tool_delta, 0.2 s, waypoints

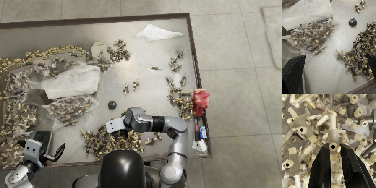R -100 942 130, -40 88 -26, -33 13 94, 12. L -327 780 79, 28 60 75, 95 -3 -33, 82. Camera 985, -1 95 31, 100 1 0

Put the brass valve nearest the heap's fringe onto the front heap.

R498503505499501501515 L500500500500500500500
